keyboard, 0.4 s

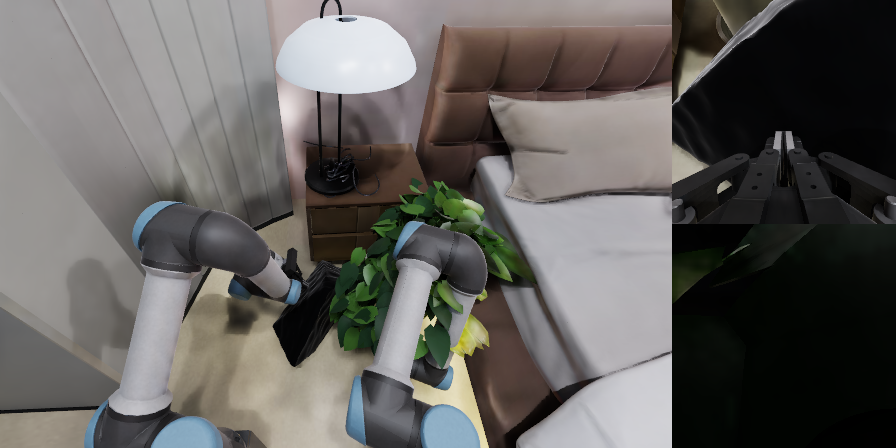R 25 1116 576, -76 47 44, 54 10 83, 1. L -117 1057 662, 59 81 1, 0 1 -100, 1. Camera 1187, 0 73 68, 100 0 0

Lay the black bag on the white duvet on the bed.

R> a3 r1 w2 x1 L> d3 f1 s3 x1
